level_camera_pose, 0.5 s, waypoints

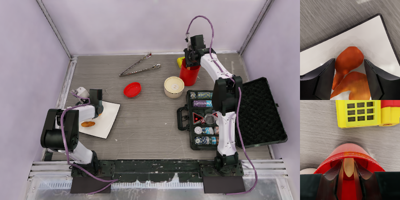R 203 856 734, -12 76 64, 98 0 19, 16. L -366 938 489, -60 64 49, 64 1 77, 47. Camera 971, -2 87 50, 100 3 0
R551714434488576564598500519016 L408734372440564549564501577047

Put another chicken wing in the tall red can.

R551700431487576564598500519029 L410725372442564551566501575000
